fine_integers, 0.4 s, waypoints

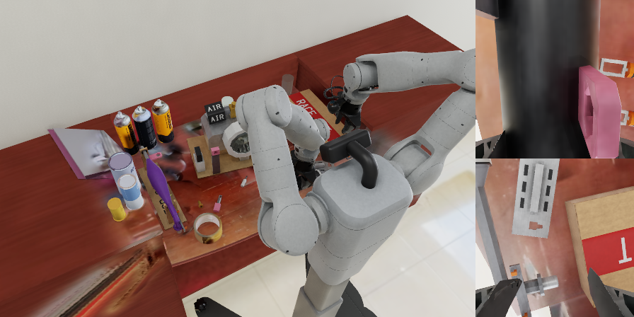R 320 -251 209, 14 -3 -99, 96 -24 14, 50. L 270 -64 54, 0 2 -100, 100 -8 0, 48. Camera -363 525 1178, 57 -31 -76, -48 -88 0
31965,-25103,20853,23842,18643,1396,5046,26985,-6419,5416,-22917,-21237,-175,4790

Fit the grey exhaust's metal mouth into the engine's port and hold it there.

31977,-25106,20854,23845,18639,1395,5104,36918,-2519,15704,-22816,-22057,231,398
